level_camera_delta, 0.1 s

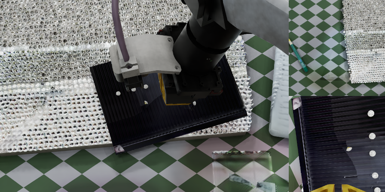R 25 635 267, -32 94 -15, -20 8 98, 4. L -273 399 260, -2 89 46, 100 1 2, 94. Camera 718, -1 93 38, 100 1 0

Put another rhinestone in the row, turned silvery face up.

R507489527514495478497 L500500500
